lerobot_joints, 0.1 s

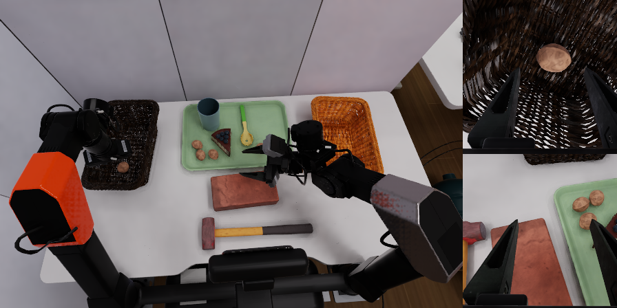R joints 31 102 -60 -10 45 -25, 298 -26 169, 19 93 -31, 98 -20 0, 60. L joints 3 116 -105 67 8 -19, 364 356 94, 14 15 -98, 31 -94 -10, 54. Camera 50 29 766, 42 -3 -91, -7 -100 0
{"right_j1.pos": 30.6, "right_j2.pos": 102.1, "right_j3.pos": -60.2, "right_j4.pos": -10.5, "right_j5.pos": 45.0, "right_j6.pos": -25.3, "right_grip.pos": 65, "left_j1.pos": 2.5, "left_j2.pos": 116.4, "left_j3.pos": -105.2, "left_j4.pos": 67.3, "left_j5.pos": 8.3, "left_j6.pos": -18.5, "left_grip.pos": 58}

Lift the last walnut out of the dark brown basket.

{"right_j1.pos": 31.5, "right_j2.pos": 101.7, "right_j3.pos": -59.5, "right_j4.pos": -11.4, "right_j5.pos": 44.6, "right_j6.pos": -24.7, "right_grip.pos": 65, "left_j1.pos": 3.2, "left_j2.pos": 118.1, "left_j3.pos": -106.1, "left_j4.pos": 68.0, "left_j5.pos": 7.7, "left_j6.pos": -18.5, "left_grip.pos": 59}
